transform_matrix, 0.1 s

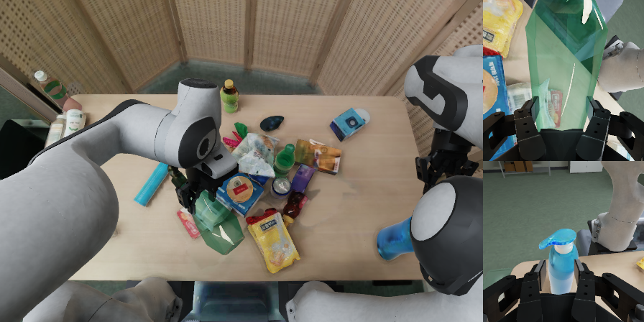R 293 -500 277, -82 4 -57, 5 100 0, 36. L 266 89 218, -51 6 -86, -61 68 41, 57. Camera 125 -17 907, 36 1 -93, 2 -100 0
right matrix: -0.572 0.051 -0.818 0.293 0.030 0.999 0.041 -0.500 0.819 -0.001 -0.573 0.277; gripper: 0.036
left matrix: -0.605 -0.609 -0.513 0.266 -0.734 0.677 0.061 0.089 0.310 0.413 -0.856 0.218; gripper: 0.057

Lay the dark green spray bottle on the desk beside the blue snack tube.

left matrix: -0.298 -0.808 -0.508 0.319 -0.901 0.414 -0.129 0.142 0.315 0.420 -0.851 0.218; gripper: 0.017
